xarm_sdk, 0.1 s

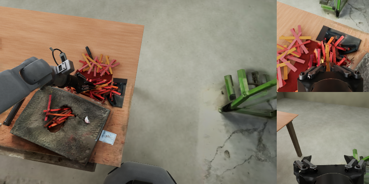R 294 -448 247, 75 30 -59, 37 -93 0, 90. L 472 303 42, 24 -44 -86, -88 -48 0, 10. Camera 161 41 876, 36 6 -93, 16 -99 0
right.set_servo_cartesian([293.9, -448.3, 247.4, -179.6, -53.9, 21.3])
right.set_gripper_position(850)
left.set_servo_cartesian([471.9, 302.9, 41.8, -179.9, -30.4, -61.5])
left.set_gripper_position(98)

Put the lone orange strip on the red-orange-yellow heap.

left.set_servo_cartesian([475.8, 304.6, 35.0, -180.0, -30.1, -61.3])
left.set_gripper_position(0)
